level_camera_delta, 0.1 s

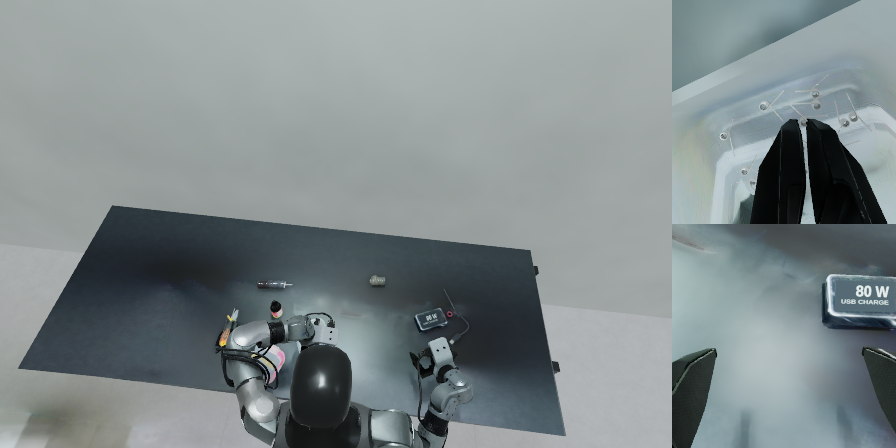R 288 1109 318, -28 62 74, 94 2 34, 82. L -35 1201 357, 24 97 -3, -11 0 -99, 4. Camera 1217, 2 82 57, 100 -2 0

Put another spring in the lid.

R500500500500500500500 L499502498499501501497
